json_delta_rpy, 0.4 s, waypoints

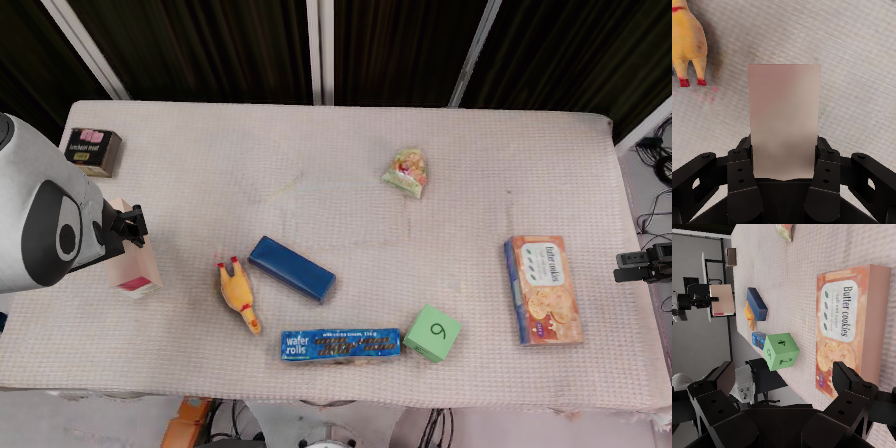R 408 -447 163, -5 89 -46, 2 -46 -89, 85. L 403 352 146, 0 0 -100, -43 90 0, 45. Camera 181 -4 868, 36 1 -93, 6 -100 1

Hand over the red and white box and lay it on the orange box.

{"left": {"position": {"x": 0.5, "y": -12.2, "z": 25.3}, "rotation": {"roll": -4.8, "pitch": -0.8, "yaw": 9.7}, "grip": 0.53}}
